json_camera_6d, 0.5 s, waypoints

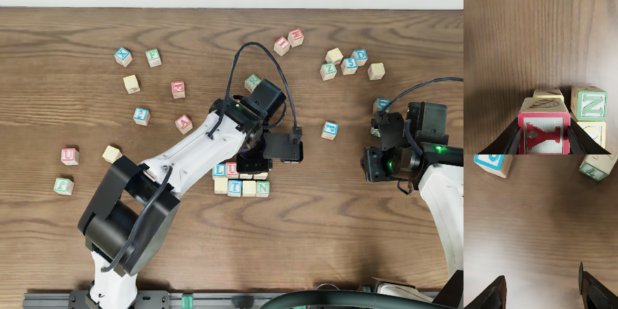R 304 15 849, -6 1 100, 99 -11 6, 50. L 68 13 876, 31 31 90, -2 95 -32, 29. Camera 911, 2 -33 -94
{"right": {"position": [0.304, 0.015, 0.849], "rotation": [-0.115, -0.993, 0.002, 0.991, -0.114, 0.063], "gripper": 0.050}, "left": {"position": [0.068, 0.013, 0.876], "rotation": [0.952, -0.079, -0.296, -0.020, 0.948, -0.319], "gripper": 0.029}}

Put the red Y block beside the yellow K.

{"right": {"position": [0.304, 0.014, 0.849], "rotation": [-0.115, -0.993, 0.002, 0.991, -0.115, 0.063], "gripper": 0.050}, "left": {"position": [0.105, 0.018, 0.892], "rotation": [0.936, -0.109, -0.335, 0.007, 0.957, -0.291], "gripper": 0.024}}
